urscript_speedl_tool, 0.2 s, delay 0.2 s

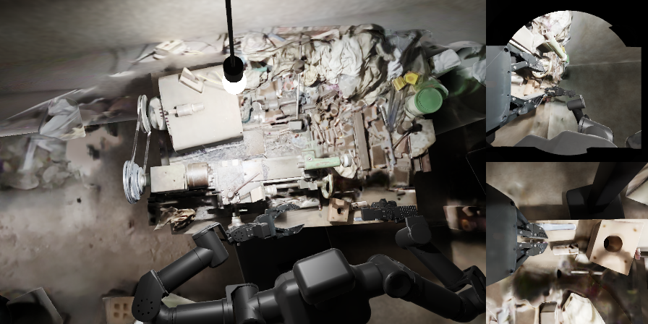R 576 1483 -83, -2 100 -1, -8 1 100, 14. L 201 1208 -98, 94 26 23, 24 -1 -97, 59. Camera 1490, 0 100 8, 100 0 0

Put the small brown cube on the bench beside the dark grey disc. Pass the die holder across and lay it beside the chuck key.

speedl(in_tool([0.059, 0.012, -0.130, 0.08, 0.10, -0.35]), a=5) # right
rq_move(215) # right
speedl(in_tool([0.048, -0.210, -0.174, -0.24, -0.83, 0.40]), a=5) # left
rq_move(103) # left
